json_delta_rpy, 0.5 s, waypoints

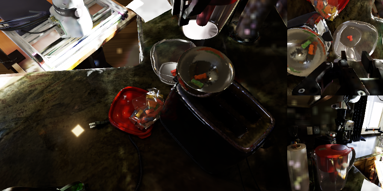R 528 -13 304, 0 1 -100, -87 50 0, 33. Camera 687 -307 568, -30 34 -89, 75 66 0

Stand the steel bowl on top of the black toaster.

{"arm": {"position": {"x": -3.5, "y": 0.5, "z": -0.6}, "rotation": {"roll": -0.9, "pitch": 0.2, "yaw": -0.1}, "grip": 0.36}}
